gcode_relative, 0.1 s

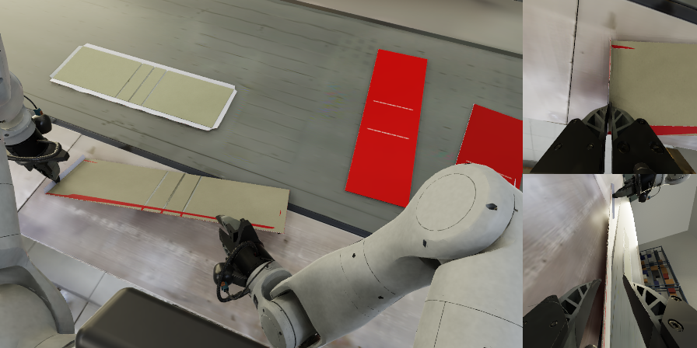R 296 139 91, 49 79 -38, 47 12 87, 41. L 262 563 73, -11 -3 -99, 25 -97 0, 2. Camera 91 -41 771, 45 19 -87, 38 -93 0

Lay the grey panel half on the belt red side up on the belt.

T1 G91 G1 X0.0 Y0.0 Z0.0 A0.0 B0.0 C0.0 S42.0
T2 G91 G1 X0.0 Y0.0 Z0.0 A0.0 B0.0 C0.0 S0.0
